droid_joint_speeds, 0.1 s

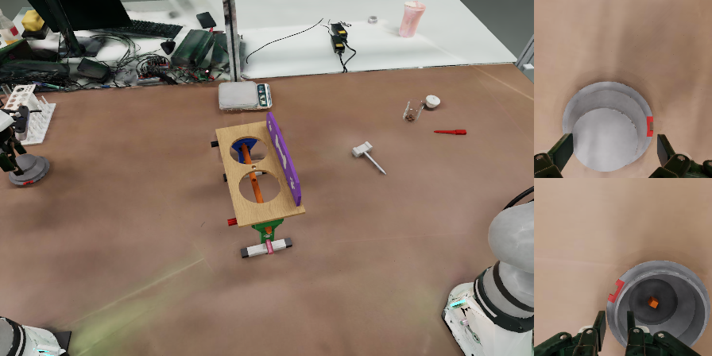R joints -22 19 -30 -132 17 146 19, 322 -937 59, 0 0 -100, -99 -12 0, 26. L joints 23 25 -7 -119 6 144 88, 562 688 56, -3 -1 -100, -97 -24 3, 88. Camera -202 3 857, 62 -6 -79, -10 -99 0

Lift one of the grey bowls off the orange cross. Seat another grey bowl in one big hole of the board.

[0.01, 0.01, -0.02, 0.00, 0.02, 0.00, -0.02, 0.71, 0.00, 0.00, 0.00, 0.00, 0.00, 0.01, 0.00, 0.00]
